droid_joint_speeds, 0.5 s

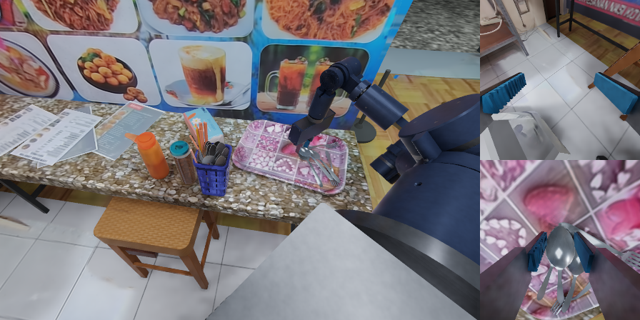R joints 122 -45 78 76 -134 98 6, 421 -635 37, 9 -1 -100, -14 -99 0, 36. L joints -81 -95 98 -77 28 22 -25, 580 421 -158, 75 1 -66, -1 -100 -3, 91. Torso joints 557. Base. Head -42 50. Camera 133 -55 682, 48 -43 -76, -67 -74 -1

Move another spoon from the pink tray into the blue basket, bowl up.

[0.02, 0.01, 0.03, 0.03, 0.00, -0.07, 0.00, 1.00, 0.00, 0.00, 0.00, 0.00, 0.00, 0.00, 0.00, 0.01, 0.000, 0.000, 0.000, -0.007, 0.00, 0.00]
